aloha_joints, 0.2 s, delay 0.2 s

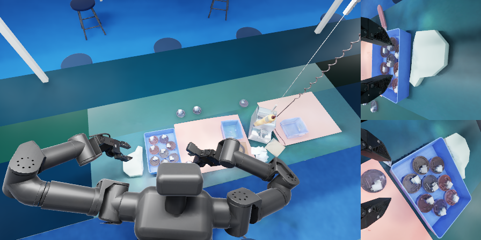R joints -47 -57 57 -139 -71 67 -3, 317 -42 100, 16 53 -83, 95 -31 -2, 74. L joints -5 124 -29 -135 -114 -9 27, 306 286 164, 17 -47 -87, 94 35 0, 61. Camera -90 -11 1272, 50 2 -87, 8 -100 2
[-0.081, 2.158, -0.510, -2.349, -1.994, -0.149, 0.479, 0.57, -0.819, -0.991, 1.003, -2.418, -1.243, 1.165, -0.052, 0.68]

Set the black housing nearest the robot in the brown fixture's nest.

[-0.081, 2.158, -0.510, -2.349, -1.994, -0.149, 0.479, 0.56, -0.705, -0.949, 0.964, -2.402, -1.319, 1.234, -0.270, 0.69]
